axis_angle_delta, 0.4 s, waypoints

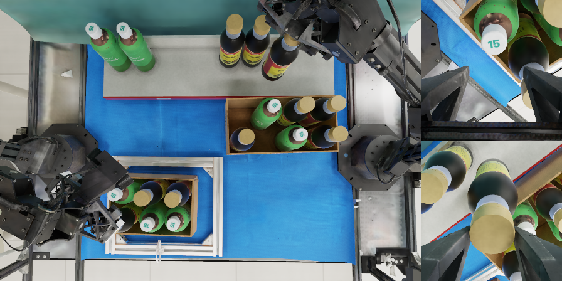R 235 -148 357, 14 -11 -98, -61 -79 0, 35. L -96 251 279, 0 0 -100, -66 -75 0, 48. Camera 3 2 870, 6 2 -100, 0 -100 -2

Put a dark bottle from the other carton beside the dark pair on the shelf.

right position: 3.4 -2.8 -3.3; rotation: -0.01 0.03 -1.00 18.9; gripper: 0.0
left position: -0.1 0.3 -1.0; rotation: 0.80 0.29 -0.53 0.7; gripper: 4.7
